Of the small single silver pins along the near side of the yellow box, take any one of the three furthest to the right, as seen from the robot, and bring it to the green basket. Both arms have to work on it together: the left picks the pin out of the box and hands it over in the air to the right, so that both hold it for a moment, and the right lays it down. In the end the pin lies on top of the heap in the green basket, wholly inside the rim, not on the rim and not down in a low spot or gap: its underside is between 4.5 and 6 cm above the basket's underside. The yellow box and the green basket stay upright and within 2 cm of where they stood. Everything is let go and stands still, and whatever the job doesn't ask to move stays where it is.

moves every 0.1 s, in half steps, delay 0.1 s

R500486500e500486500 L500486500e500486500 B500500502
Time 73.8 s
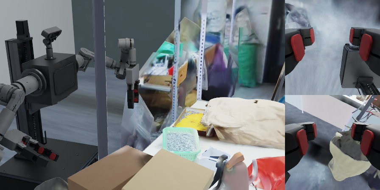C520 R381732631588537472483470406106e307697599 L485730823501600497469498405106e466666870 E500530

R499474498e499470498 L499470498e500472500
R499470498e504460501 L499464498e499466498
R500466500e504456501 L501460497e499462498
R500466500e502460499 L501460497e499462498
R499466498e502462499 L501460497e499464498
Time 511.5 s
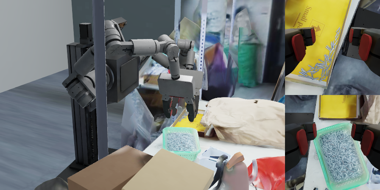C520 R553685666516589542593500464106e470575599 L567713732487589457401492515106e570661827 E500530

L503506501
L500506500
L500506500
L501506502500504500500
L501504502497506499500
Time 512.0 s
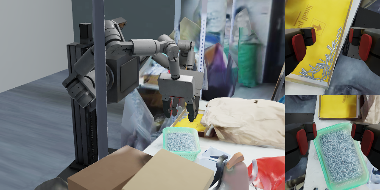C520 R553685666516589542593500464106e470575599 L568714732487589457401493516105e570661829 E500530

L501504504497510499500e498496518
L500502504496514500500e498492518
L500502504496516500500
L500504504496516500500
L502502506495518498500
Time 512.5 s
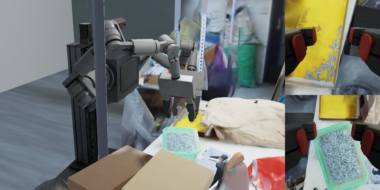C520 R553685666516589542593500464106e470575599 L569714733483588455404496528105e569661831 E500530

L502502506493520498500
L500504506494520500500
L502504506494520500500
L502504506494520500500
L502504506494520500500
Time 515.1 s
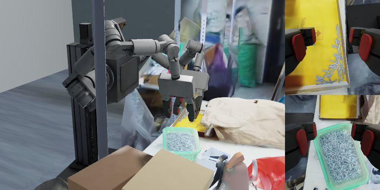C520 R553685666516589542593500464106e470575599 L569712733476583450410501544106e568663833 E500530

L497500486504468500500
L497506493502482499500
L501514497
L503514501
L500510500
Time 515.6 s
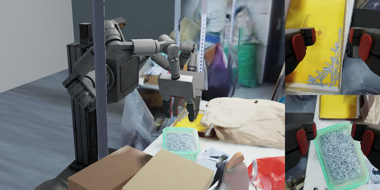C520 R553685666516589542593500464106e470575599 L569714731483584449405500531106e566665835 E500530

L499506498498504501500
L499504498498506501500
L499504496498510501500
L498502494496514500500
L497502493496516500500e504492499
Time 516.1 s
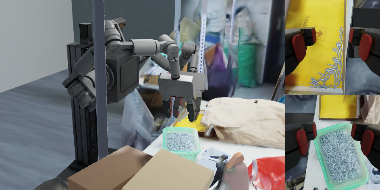C520 R553685666516589542593500464106e470575599 L569715730480583448408502539106e566665835 E500530

L495502493496518501500e507490495
L495502493494518502500
L496502495496516501500
L496502495496512501500
L497502497498510501500
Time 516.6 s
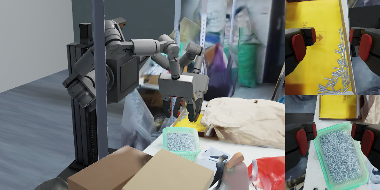C520 R553685666516589542593500464106e471575599 L569715728473581448414504551106e567664833 E500530

L494502489497504503500
L493502481
L492502479497500503500
L494502485
L495504487497500503500
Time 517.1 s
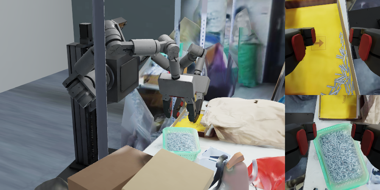C520 R553685666516589542593500464106e471575599 L567715724470579446416504554106e567665831 E500530

L495502487
L493502488497498503500
L494502489
L495504491
L496502491498500501500
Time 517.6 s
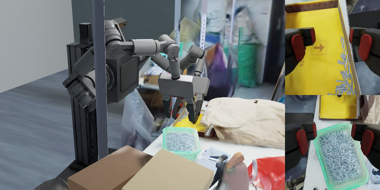C520 R553685666516589542593500464106e471575599 L566715721469577444415504553106e566667830 E500530

L496502495
L496504495
L498502494499500503500
L496502495
L496502495
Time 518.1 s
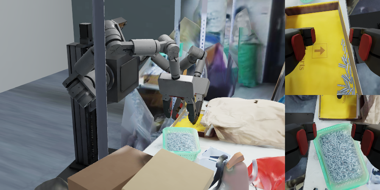C520 R553685666516589542593500464106e471575599 L565715719468575443416505554106e566668829 E500530

L496502495
L497502497
L499502496499498503500
L499502496
L497502497
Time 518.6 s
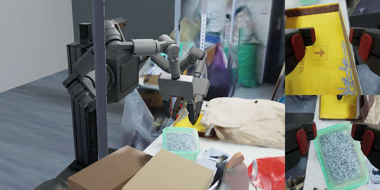C520 R553685666516589542593500464106e471575599 L565715718467574442416505553106e566669828 E500530

L497502497
L499502496
L499502496
L497502497
L497502499499500503500
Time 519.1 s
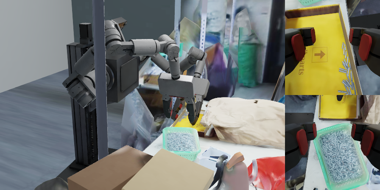C520 R553685666516589542593500464106e471575599 L564715716467574442416505553106e566669828 E500530

L499502498
L497502497
L497502499
hold
hold
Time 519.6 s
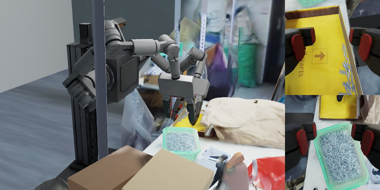C520 R553685666516589542593500464106e471575599 L564715716466574441416504554106e566669828 E500530

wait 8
L500498500
L500494500
L498488501501494502500
L497482499501488502500
L495482493501484504500
L495484491504480505500
L499492496503488503500
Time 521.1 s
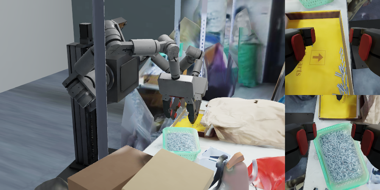C520 R553685666516589542593500464106e470575599 L562711714471574439410500544106e566669829 E500530

hold
hold
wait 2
L505508502499496498500
L510516505497494499500
L508518503
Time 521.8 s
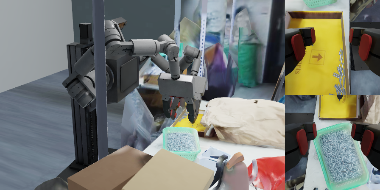C520 R553685666516590542593500464106e470575599 L563712715473574438409501541106e565670830 E500530

L503516501
L500510500
L500508500
L500506500
L500504500
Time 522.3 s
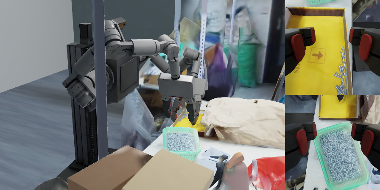C520 R553685666516590542593500464106e470575599 L564714715473573437409502541106e563672832 E500530

L499504498500504500500
L499502496497508499500
L495504493494510500500
L491504488493514503500
L488502481493510503500
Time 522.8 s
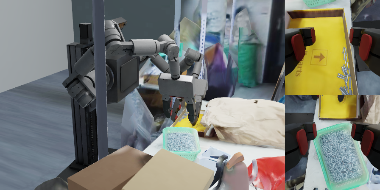C520 R553685666516590542593500464106e470575599 L564715713470571436412504546106e563673831 E500530

L485504478495506504500
L500500500500500500500
L500500500500500500500 B500500500
L496506501
L497502497
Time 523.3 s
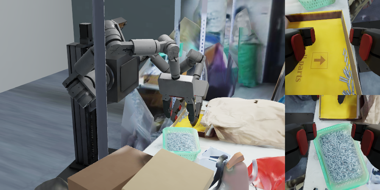C520 R553685666516589542593500464106e471575599 L563715712467569436413505549106e563673829 E500530

hold
hold
L498496501
L498490501
L495486504
L493482503
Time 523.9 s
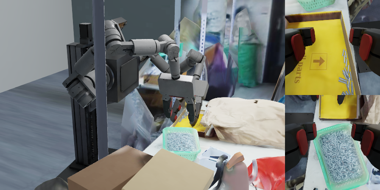C520 R553685666516589542593500464106e471575599 L562714712467570436413503549106e563673829 E500530

L497482497500492513500
L503484490500482523500
L504484488502478527500
L502482489502480527500
L503484490500480528500
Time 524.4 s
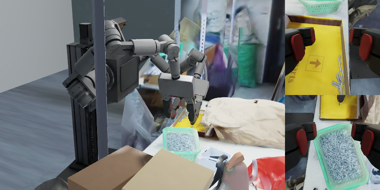C520 R553685666516589542593500464106e471575599 L562709710464564432408487537106e563673830 E500530

L502484489500478528500
L505498492500488517500
L507510495
L506514498
L502514499
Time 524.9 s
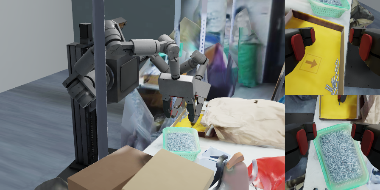C520 R553685666516589542593500464106e471575599 L563709709463560429407476528106e562675830 E500530

L500510500
L500508500
L500506500
L500504500
L499502496
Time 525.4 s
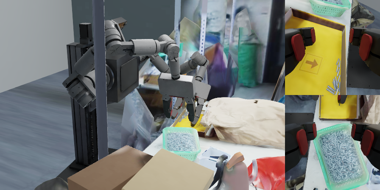C520 R553685666516589542593500464106e471575599 L564711708463559428407476529106e561676830 E500530

L495502491
L490502485
L488500479499498503500
L485500476
L485502476498500501500
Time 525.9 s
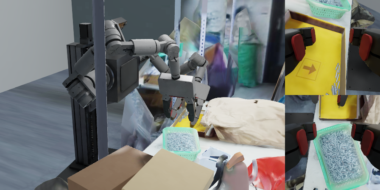C520 R553685666516589542593500464106e471575599 L561711704463558428407476528106e561677829 E500530

L488502481
L488502481499500503500
L486502480
L488500479498500501500
L489500481
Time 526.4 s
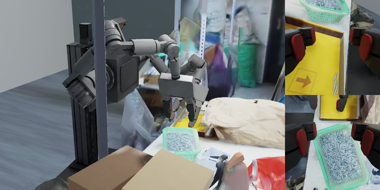C520 R553685666516589542593500464106e471575599 L558711699462557427407476529106e560679826 E500530

L489502483499500503500
L490502485
L492500490
L493500492498498501500
L494502489
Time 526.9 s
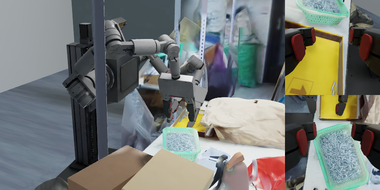C520 R553685667516589542593500464106e471575599 L556711695462555426408475529106e559680824 E500530

L495502491
L499498496
L500498500
L501492502
L499488503
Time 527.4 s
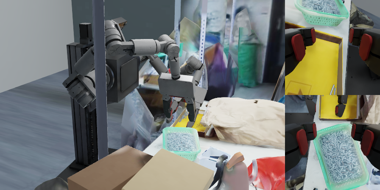C520 R553685667516589542593500464106e471575599 L555711694462555426408475529106e559681824 E500530

L503484507497500499500
L511478511
L513478512495500498500
L507488506
hold
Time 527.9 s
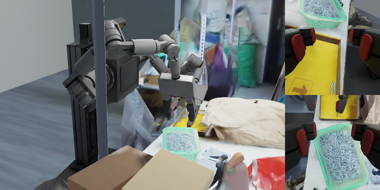C520 R553685667516589542593500464106e471575599 L557706696463554424407477529106e559681826 E500530

hold
hold
L509498507492500501500
L518494514483500500500
L516494515484500502500
L518496513481500501500
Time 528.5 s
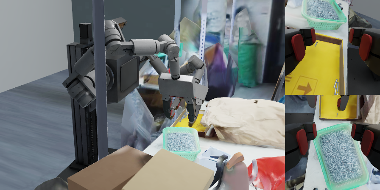C520 R553685666516589542593500464106e471575599 L559705698462547420407480532106e555684828 E500530

L522496509477498500500
L520500503475498501500
L516502496475500501500
L517506487474502499500
L520508484476502498500
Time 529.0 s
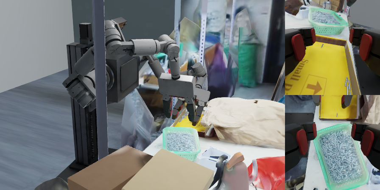C520 R553685666516589542593500464106e471575599 L564705699463530412407487535106e549690830 E500530

L511504489487500499500
L509504490489500498500
L513506489486500497500
L515508488484500497500
L509504490489500500500
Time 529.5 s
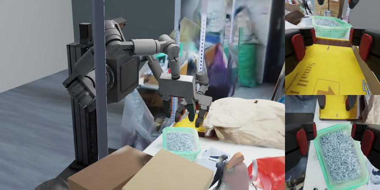C520 R553685667516589542593500464106e471575599 L568708695463517409407495537106e547693825 E500530

L504508494495502498500
L503512497495502493500
L501514497495500493500
L501512497496500495500
L501510497496502495500
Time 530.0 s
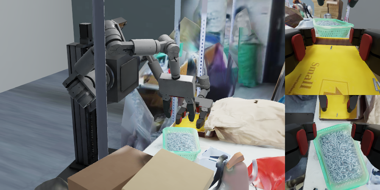C520 R553685667516589542593500464106e471575599 L569710694463514408407501538106e547693822 E500530

L501512497496500495500
L501510497
L503504497
L499506498
L499506498499502498500
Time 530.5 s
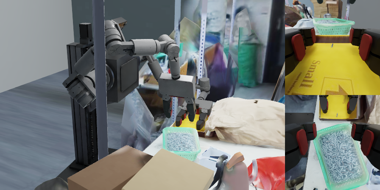C520 R553685667516589542593500464106e471575599 L569712694463513408408504538106e547693821 E500530

L499508498
L499508498
L499504498
L499504498
L499506498
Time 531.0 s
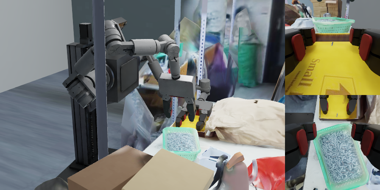C520 R553685667516589542593500464106e471575599 L569713693462513408408505539106e547693820 E500530

L499506498
L500506500
hold
L500504500
L499504498
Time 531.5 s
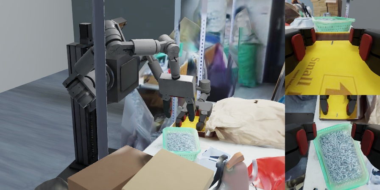C520 R553685667516589542593500464106e471575599 L569715693462513408408505539106e547693820 E500530

L499506498
L502506499
L502506499
L500504500
hold
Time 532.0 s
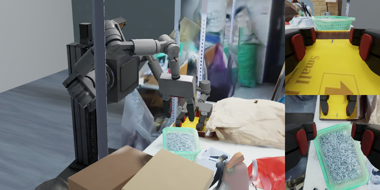C520 R553685667516589542593500464106e471575599 L569716693462513408408505539106e547693819 E500530

hold
hold
hold
L499502498
L500504496499500498500
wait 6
L500502500500500500460
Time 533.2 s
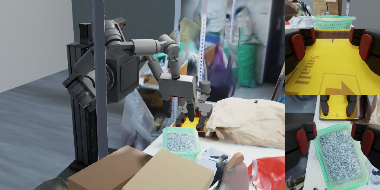C520 R553685667516589542593500464106e471575599 L569716693462513408408505538106e547693819 E500530

L500506500500500500460
L500508500500500500460
L498506501500500500460
L500504500500500500496
L500504500500500500488
